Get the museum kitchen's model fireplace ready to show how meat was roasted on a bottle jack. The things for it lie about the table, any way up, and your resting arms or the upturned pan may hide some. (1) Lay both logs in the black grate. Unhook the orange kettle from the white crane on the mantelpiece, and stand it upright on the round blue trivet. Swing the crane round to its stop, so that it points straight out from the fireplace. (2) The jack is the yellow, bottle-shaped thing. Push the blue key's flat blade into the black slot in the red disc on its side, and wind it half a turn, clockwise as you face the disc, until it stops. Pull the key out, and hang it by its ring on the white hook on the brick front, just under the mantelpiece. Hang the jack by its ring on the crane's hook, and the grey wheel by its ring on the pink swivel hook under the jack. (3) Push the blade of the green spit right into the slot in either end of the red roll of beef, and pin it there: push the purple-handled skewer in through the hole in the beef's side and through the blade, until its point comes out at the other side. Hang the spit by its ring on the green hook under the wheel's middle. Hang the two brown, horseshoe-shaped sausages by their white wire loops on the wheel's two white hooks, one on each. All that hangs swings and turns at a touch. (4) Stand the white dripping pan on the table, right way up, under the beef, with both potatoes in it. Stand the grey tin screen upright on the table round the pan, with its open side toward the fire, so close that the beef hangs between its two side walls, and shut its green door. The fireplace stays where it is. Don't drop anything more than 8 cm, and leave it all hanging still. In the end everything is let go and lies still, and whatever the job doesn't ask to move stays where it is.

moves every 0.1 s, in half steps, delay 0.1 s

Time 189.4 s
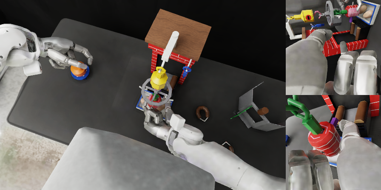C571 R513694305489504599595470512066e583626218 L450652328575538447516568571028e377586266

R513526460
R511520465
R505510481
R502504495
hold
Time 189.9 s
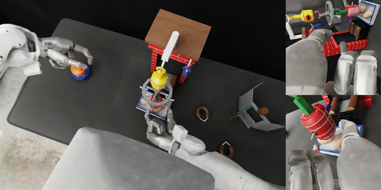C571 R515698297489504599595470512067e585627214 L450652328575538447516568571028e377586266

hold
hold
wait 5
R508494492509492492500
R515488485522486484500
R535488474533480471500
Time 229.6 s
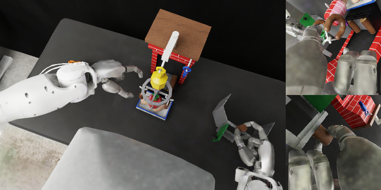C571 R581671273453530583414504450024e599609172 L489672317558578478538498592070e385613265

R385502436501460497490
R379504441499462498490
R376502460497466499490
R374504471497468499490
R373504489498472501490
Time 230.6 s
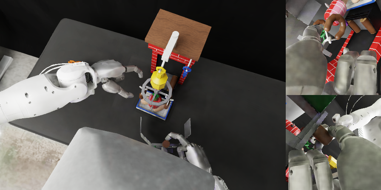C571 R515673263416534542456502410024e592624173 L489672317558578478538498592070e385613265

R446498541500492500490
R465498530
R485500515
R495498504
hold
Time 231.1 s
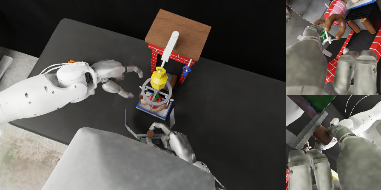C571 R504673271414533539460501409024e586633179 L489672317558578478538498592070e385613265

hold
R500504520501512502490
R501508539503524503490
R497512549503530501490
R495514554500532500490
R495512554501532502490
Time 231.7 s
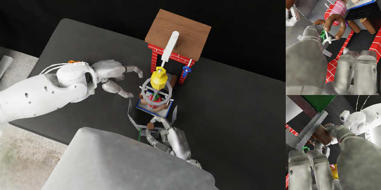C571 R504675279422533554444502417024e580640181 L489672317558578478538498592070e385613265

R496510552501532502490
R495510544501526502490e438544498
R496510537500522500490e436540488
R497514519498512501490
R498512510
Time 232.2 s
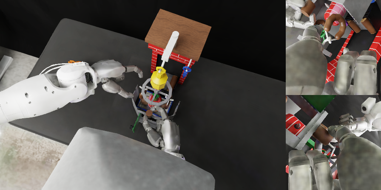C571 R503679291437532571426502433024e567650183 L489672317558578478538498592070e385613265

R500508504e483508490
Re486506488
hold
hold
hold
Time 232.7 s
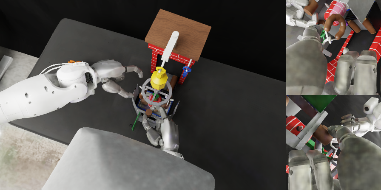C571 R503680292438532571425502434024e564651182 L489672317558578478538498592070e385613265

L491504499489494494500
L482506499476486491500
L476514495462476488500
L475518493452470484500
L476524491447468484500
L476526491445468484500
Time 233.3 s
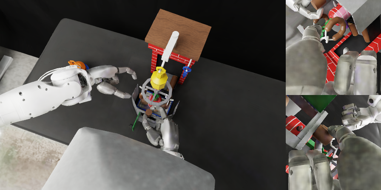C571 R503680292438532571425502434024e564651182 L484675316572561468521525594070e382614262

L480528489444468485480
L482530488442468488480
L485532485443468490473
L488534481441468490481
L491536478441468490473
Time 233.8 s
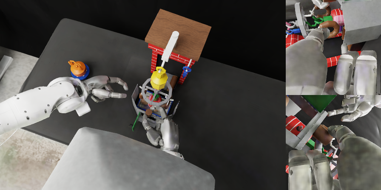C571 R503680292438532571425502434024e564651182 L479682312588535467502566575039e381616258

L492536475441468490481
L494536472441470490484
L500536470440470491492
L505536465440470493500
L506536463440470493500
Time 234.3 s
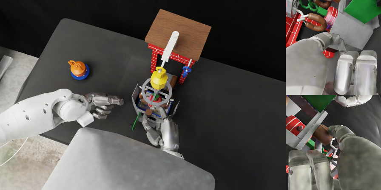C571 R503680292438532571425502434024e564651182 L478691304598509485494598520000e381621254

L510534458440472493500
L514532457442472492500e508510499
L517526462451476493500e508506503
L518518471460480493500
L517514473470486496500
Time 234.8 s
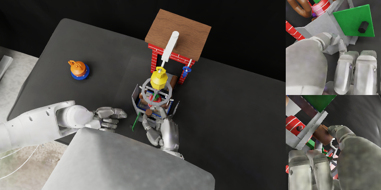C571 R503680292438532571425502434024e564651182 L481698294600501506501596472000e382624253

L515510478480492498500
L509504490490496498500
L503502497e501496508
Le501494508
hold
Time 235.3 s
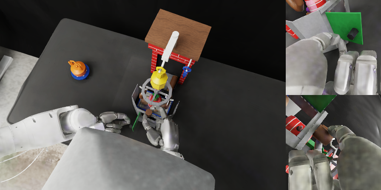C571 R503680292438532571425502434024e564651182 L484700290599499514507590457000e384626252

hold
hold
hold
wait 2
L517500493
L533500486
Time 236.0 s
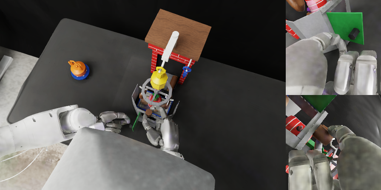C571 R503680292438532571425502434024e564651182 L484700290599499514507590457000e384626253

L538498482500494500500
L534500483500486500500
L529502487498480501500
L527500491498478501500e509516492
L526500495500478500500e513518490
